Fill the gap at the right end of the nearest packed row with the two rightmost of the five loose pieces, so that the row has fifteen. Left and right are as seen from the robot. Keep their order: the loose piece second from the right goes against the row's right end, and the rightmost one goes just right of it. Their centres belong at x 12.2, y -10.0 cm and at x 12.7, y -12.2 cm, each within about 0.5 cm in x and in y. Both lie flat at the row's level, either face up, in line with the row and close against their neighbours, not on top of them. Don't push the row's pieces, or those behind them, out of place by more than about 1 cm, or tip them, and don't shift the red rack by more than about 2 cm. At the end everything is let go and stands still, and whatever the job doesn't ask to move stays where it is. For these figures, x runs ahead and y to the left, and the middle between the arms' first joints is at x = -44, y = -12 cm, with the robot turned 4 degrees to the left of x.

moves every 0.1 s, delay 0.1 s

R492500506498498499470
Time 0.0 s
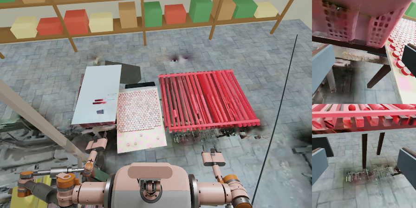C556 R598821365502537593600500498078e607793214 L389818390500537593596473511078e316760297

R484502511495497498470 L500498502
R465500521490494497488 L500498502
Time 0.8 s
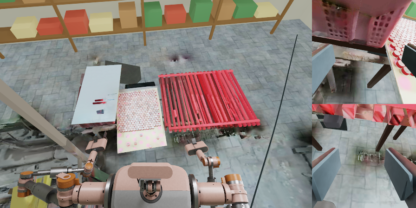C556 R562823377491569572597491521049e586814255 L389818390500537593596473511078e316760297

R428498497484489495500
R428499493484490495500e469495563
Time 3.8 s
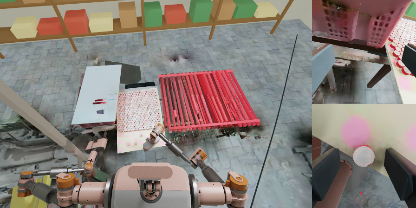C556 R486840370491599510578501563049e561794326 L389818390500537593596473511078e316760297

R500501500500501500463
R500500500500500500483
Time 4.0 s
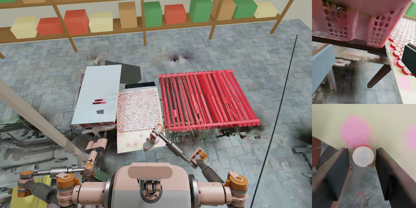C556 R486840370491599510578501563024e561794326 L389818390500537593596473511078e316760297

R500500500500500500493
R500500500500500500493
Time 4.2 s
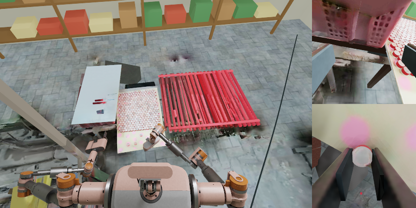C556 R486840370491599510578501563020e561794326 L389818390500537593596473511078e316760297

R500500500500500500493
R502491504
R504482507
R514480529
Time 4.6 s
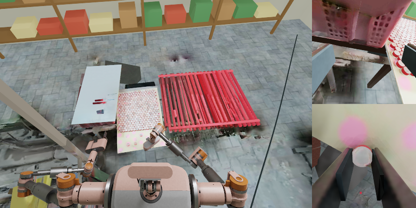C556 R487838371492599510578500562020e561794327 L389818390500537593596473511078e316760297

R524483549e517478533
R529491560e519476534
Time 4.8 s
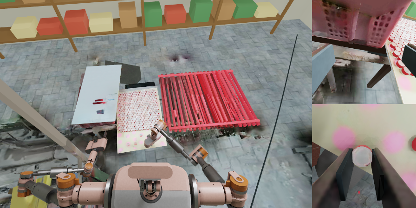C556 R490834378491599510578501563020e563790331 L389818390500537593596473511078e316760297

R529499563
R521503554
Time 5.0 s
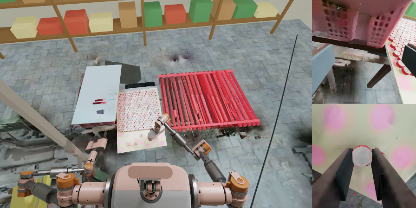C556 R496833391491599511577500563019e566786338 L389818390500537593596473511078e316760297

R513506545
R504505531
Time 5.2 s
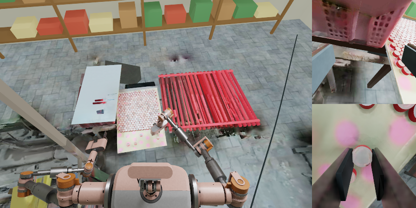C556 R501834401491599511578500563019e567782342 L389818390500537593596473511078e316760297

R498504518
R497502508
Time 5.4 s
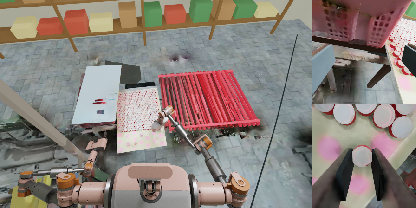C556 R501836407492599511578500562019e566779344 L389818390500537593596473511078e316760297

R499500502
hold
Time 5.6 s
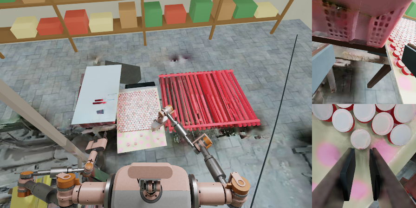C556 R501836408492599511578500562014e565778345 L389818390500537593596473511078e316760297

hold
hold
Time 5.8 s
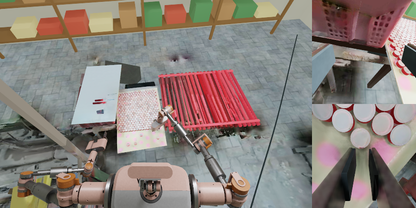C556 R501836408492599511578500562014e565778345 L389818390500537593596473511078e316760297

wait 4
R502502497
R503503494
R502505495
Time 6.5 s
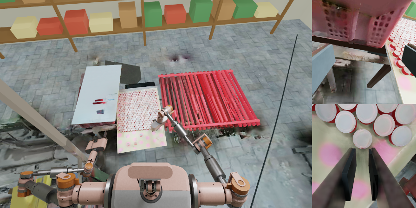C556 R500835408491599511578500563013e566778345 L389818390500537593596473511078e316760297

R502507498
R500506500
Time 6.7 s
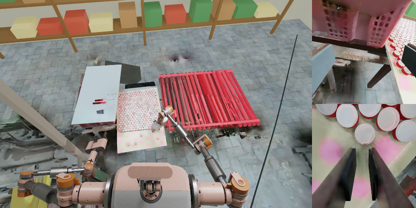C556 R501837407491599511578501563013e566779344 L389818390500537593596473511078e316760297

R499505502
R498503503
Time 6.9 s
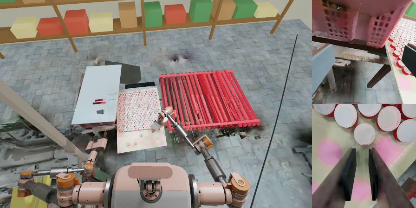C556 R501838407491599511578501562013e566779344 L389818390500537593596473511078e316760297

R497501505
R496500505
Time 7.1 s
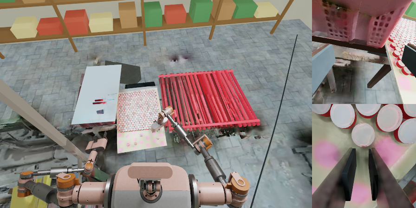C556 R500839407491599510578501562013e566779344 L389818390500537593596473511078e316760297

R497499504
R499500503
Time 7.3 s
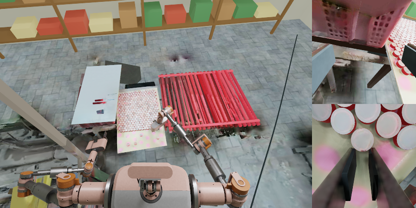C556 R500838408491599510578501562013e565778344 L389818390500537593596473511078e316760297

R499500503
hold
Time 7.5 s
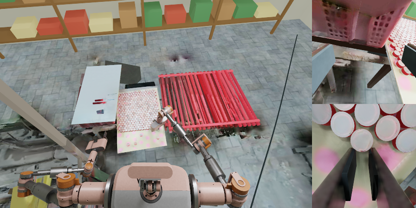C556 R499838409491599510578501562013e564777345 L389818390500537593596473511078e316760297

hold
hold
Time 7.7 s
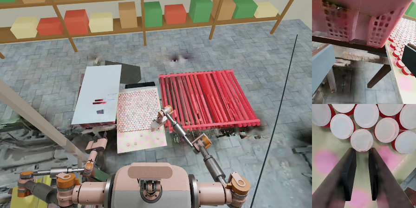C556 R499838409491599510578501562013e564777345 L389818390500537593596473511078e316760297

hold
R502493497
R503486494
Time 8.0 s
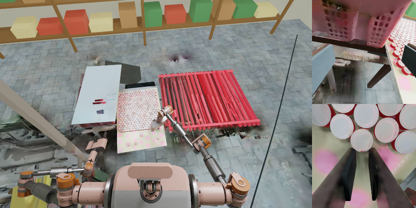C556 R499838409491599510578500562013e564777345 L389818390500537593596473511078e316760297

R500478481500500500535
R498473469500500500535
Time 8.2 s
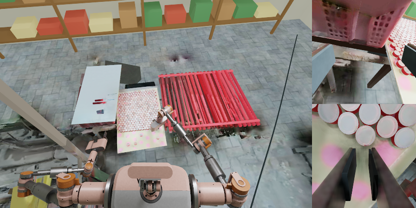C556 R500833406492599511578500562032e565778344 L389818390500537593596473511078e316760297

R496488467500499500516
R496503469
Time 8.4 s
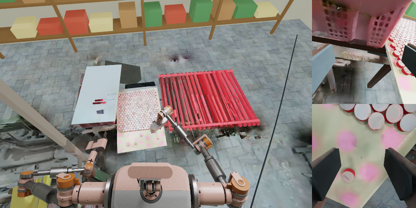C556 R499829400491599511578500563048e566780343 L389818390500537593596473511078e316760297

R500509479
R502510489
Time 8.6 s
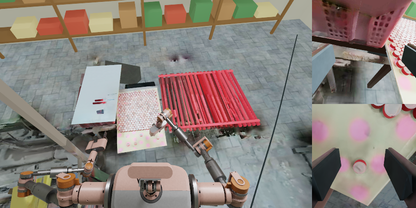C556 R498830395491599510578501563048e567783341 L389818390500537593596473511078e316760297

R503506496
R501502498
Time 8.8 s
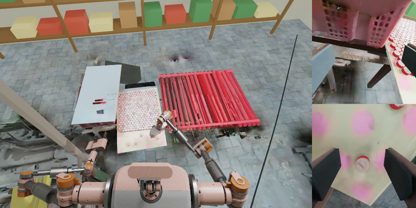C556 R498832393491599510578501563048e568785340 L389818390500537593596473511078e316760297

hold
hold
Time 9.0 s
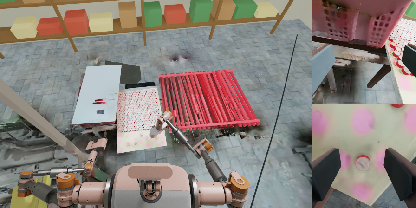C556 R499832393491599510578501563048e568785339 L389818390500537593596473511078e316760297

hold
R503507497
R505513494
R507516492
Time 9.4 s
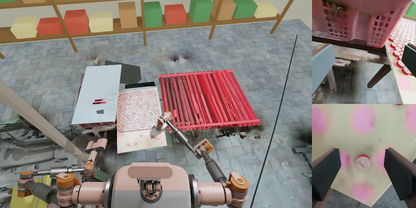C556 R499834391491599510578500563048e569787338 L389818390500537593596473511078e316760297

R506517492
R505513495
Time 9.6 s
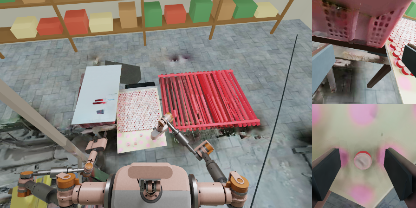C556 R501838390491599510578500563048e571789336 L389818390500537593596473511078e316760297

R503509497
R501504498
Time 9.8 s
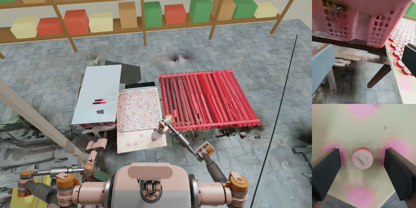C556 R501840389491599510578500563048e571790335 L389818390500537593596473511078e316760297

Re505498503
Re505498504
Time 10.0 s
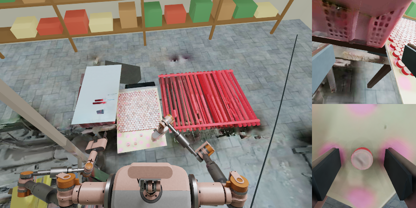C556 R501840389491599511578500563048e572790336 L389818390500537593596473511078e316760297

hold
hold
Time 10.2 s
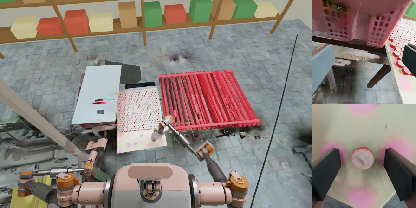C556 R501840389491599511578500563048e572789336 L389818390500537593596473511078e316760297

hold
R500500500500500500464
